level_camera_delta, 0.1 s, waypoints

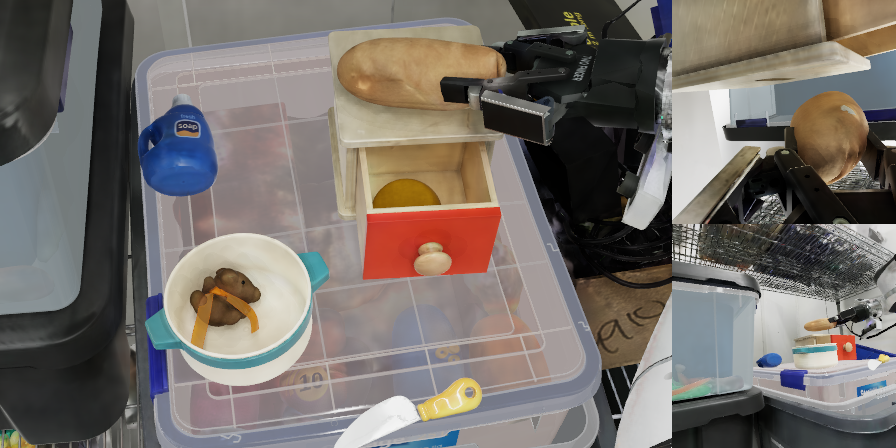R 107 612 645, -91 23 34, -38 -14 -91, 45. Camera 1030, 0 79 62, 100 0 0

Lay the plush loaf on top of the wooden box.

R503508527492510510461
